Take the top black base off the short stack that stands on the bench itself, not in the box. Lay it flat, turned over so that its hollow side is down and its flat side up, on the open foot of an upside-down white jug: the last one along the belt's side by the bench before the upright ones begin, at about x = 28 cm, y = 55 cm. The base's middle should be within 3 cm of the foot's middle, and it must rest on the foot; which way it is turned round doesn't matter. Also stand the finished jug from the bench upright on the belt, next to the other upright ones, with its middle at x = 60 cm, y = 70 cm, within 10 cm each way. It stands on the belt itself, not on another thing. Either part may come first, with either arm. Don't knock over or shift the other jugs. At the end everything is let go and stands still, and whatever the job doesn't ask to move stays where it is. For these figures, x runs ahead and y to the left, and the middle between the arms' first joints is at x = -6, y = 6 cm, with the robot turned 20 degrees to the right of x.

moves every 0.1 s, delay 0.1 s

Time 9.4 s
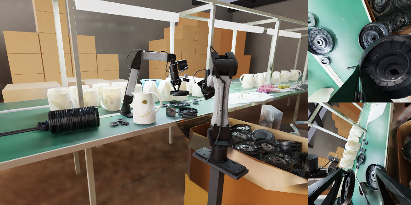C514 R581552553506523597543588477074 L543562585519598500514497401003

R419518497511490531500 L478490509504496499497
R429516491507490529500 L483493509504496500497
R440515488504491526500 L486495509504497500497
R459511489502494521500 L491497509504497500497
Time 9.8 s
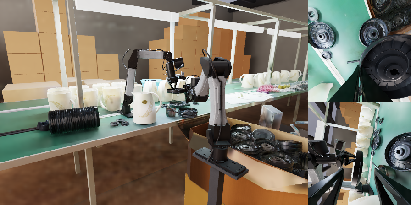C514 R551555551485505599515599497070 L538558585520598500517496402003

R471509491501495517500 L493499509504498500497
R486508496499498511500 L494499509504498500497
R495507499499500507500 L494499508505499500497
R499504500499501504500 L495499508505499500497
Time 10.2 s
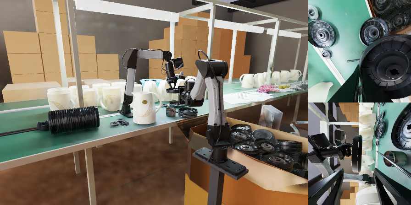C514 R543556548480501598502600499070 L537558585520598500518496402003

R499505501 L495499508504499500497
R499504501 L496498507504499500497
R499505501 L498499505
R499503501 L499500503
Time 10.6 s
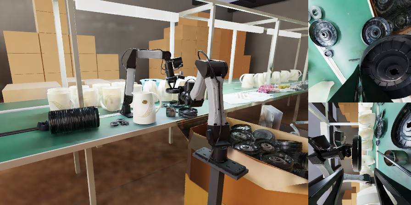C514 R543557548480501598500600499070 L536558586520598503519499402003

hold
hold
hold
hold
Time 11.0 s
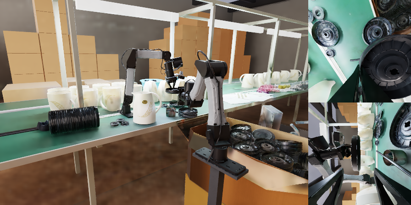C514 R543558548481502598500600498070 L536558587520598504519501402003

R498498507
R497497514
R495493523
R493487528
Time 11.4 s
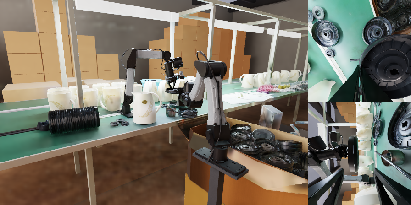C514 R543560551481504598500600496070 L536558587520598504519501402003

R493484526
R494486523
R497488515
R498489509
